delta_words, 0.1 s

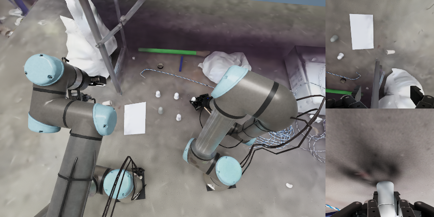R 175 978 579, -56 64 52, -68 -1 -73, 29. L -312 579 429, -6 87 50, -100 -1 -10, 88. Camera 1007, -2 88 47, 100 2 0

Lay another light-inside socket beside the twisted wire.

R up 5 tipaway 0 close 29
